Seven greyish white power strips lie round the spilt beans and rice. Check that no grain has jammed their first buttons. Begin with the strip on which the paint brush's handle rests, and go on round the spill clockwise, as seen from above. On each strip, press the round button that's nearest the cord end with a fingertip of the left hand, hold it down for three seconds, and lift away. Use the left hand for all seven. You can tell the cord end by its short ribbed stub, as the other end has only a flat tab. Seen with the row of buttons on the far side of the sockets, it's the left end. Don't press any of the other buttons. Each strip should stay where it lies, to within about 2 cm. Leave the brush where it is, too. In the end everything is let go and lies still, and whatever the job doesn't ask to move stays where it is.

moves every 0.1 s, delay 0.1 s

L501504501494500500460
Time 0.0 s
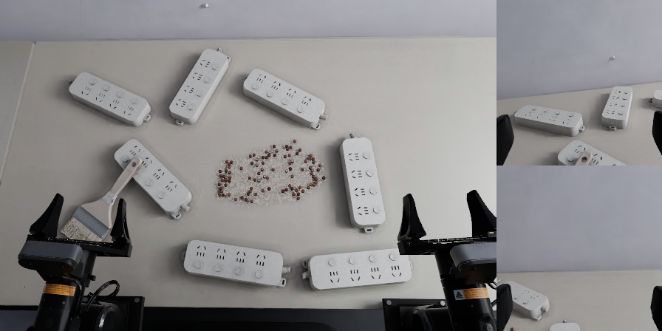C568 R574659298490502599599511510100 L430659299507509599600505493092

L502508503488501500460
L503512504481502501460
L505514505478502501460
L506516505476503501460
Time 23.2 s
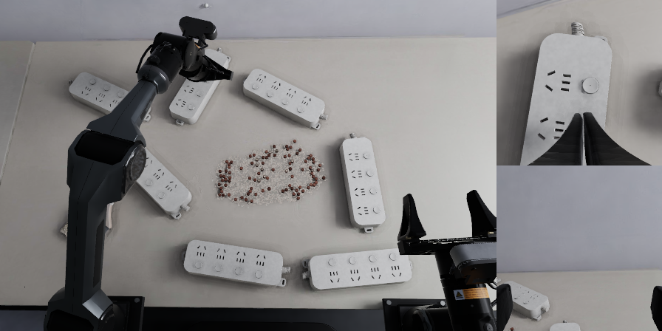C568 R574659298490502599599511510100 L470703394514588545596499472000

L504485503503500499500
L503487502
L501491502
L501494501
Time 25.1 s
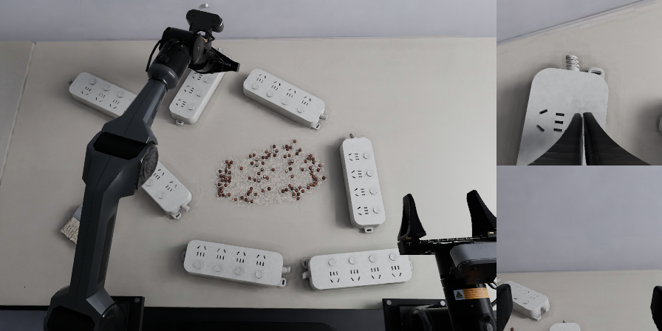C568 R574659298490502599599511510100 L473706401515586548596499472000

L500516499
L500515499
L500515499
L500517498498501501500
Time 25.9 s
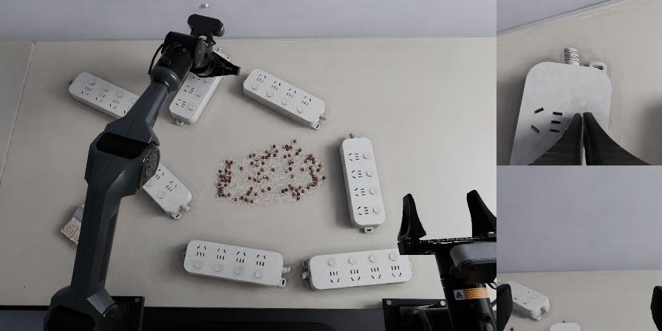C568 R574659298490502599599511510100 L473709401515587548596499472000

L499512497
L500513497
L499511498
L499511498
L499510498
L499510497
L499509498
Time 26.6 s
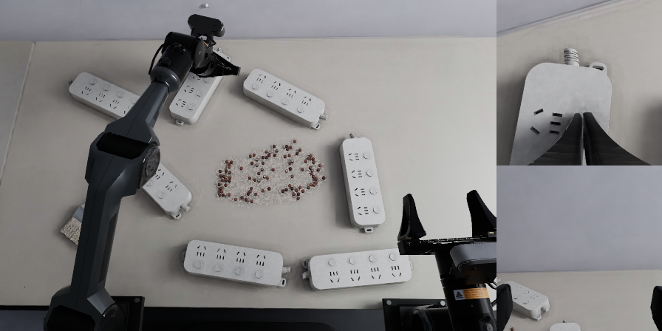C568 R574659298490502599599511510100 L473709401515587548596499472000

L499509497
L499509497
L499509497
L499508497
L499508497
L499508497
L499508497
L499508497
L499508497
L499508497
L499508497
L499508497
L499508497
L499508497
L499508497
L499508497
L499508497
L499508497
L499508497
L499508497
L499508497
L499508497
L499508497
L499508497
L499508497
L499496497
L499483497
L511472491498502500500
L524460486498505500500
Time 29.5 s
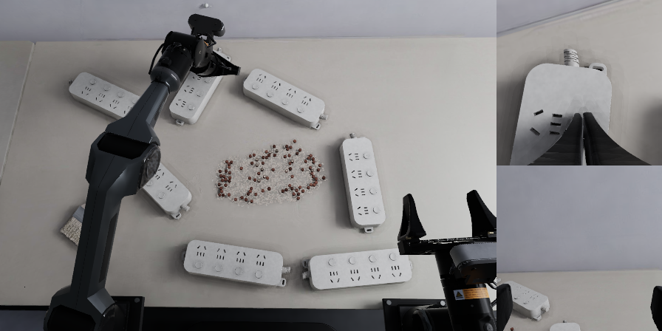C568 R574659298490502599599511510100 L473709401514588546596499472000

L535459482500507500500
L542459481502508499500
L543461482503508499500
L531468487503506499500
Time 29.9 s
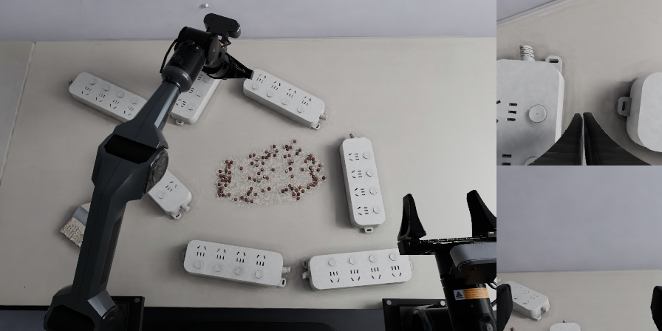C568 R574659298490502599599511510100 L485703394517589542593499463000

L529472485502506499500
L530473483503506498500
L535474479503507498500
L530475485503506498500
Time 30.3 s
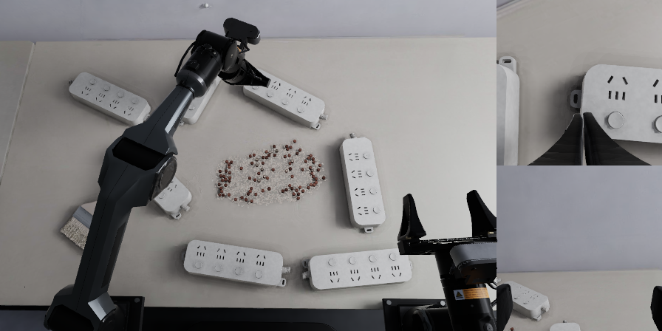C568 R574659298490502599599511510100 L494702387519590539590499457000

L531475485504506498500
L532477483504506498500
L535478479504507497500
L529477485505506497500
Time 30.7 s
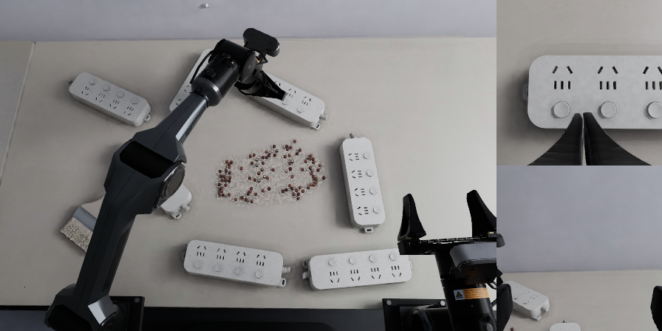C568 R574659298490502599599511510100 L504703379522591536586499449000

L529478484505506497500
L527479485505506497500
L527480484504506497500
L525480486504505497500
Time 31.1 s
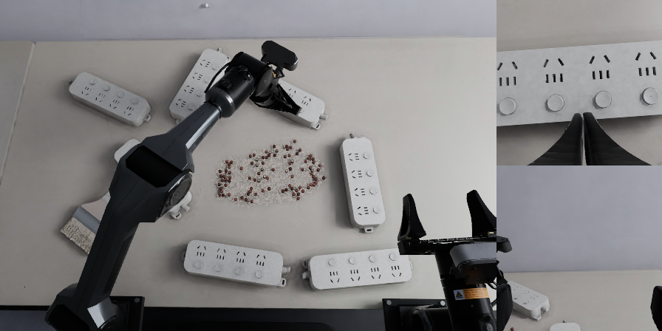C568 R574659298490502599599511510100 L512704372524591535582499443000

L521479490504504497500
L517479493504503496500
L514478495504502496500
L512478497505502496500
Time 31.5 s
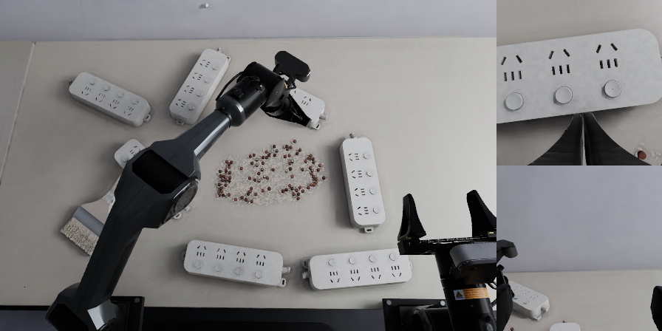C568 R574659298490502599599511510100 L517705368525591533580500440000

L512478497504502496500
L512478498504502496500
L511478498504502497500
L511478498504501496500
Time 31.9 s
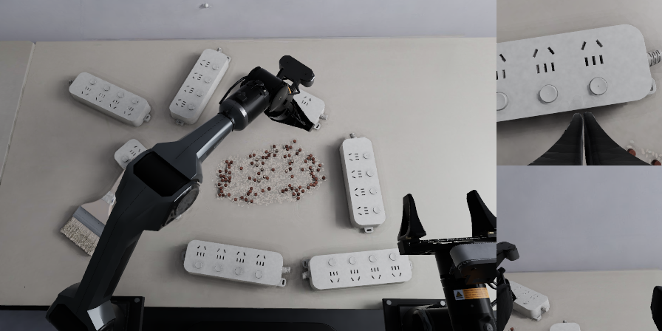C568 R574659298490502599599511510100 L519706366526591533578500438000

L510478499504501496500
L508477501504500496500
L506476503504500496500
L505476504504500496500
